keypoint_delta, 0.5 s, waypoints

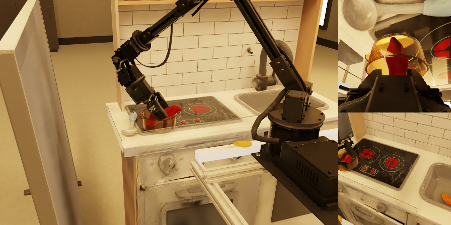R -15 324 750, 57 82 -5, 8 0 100, 37. Camera 442, 0 40 92, 100 -1 0

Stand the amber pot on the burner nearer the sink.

R501506499502498496502498505
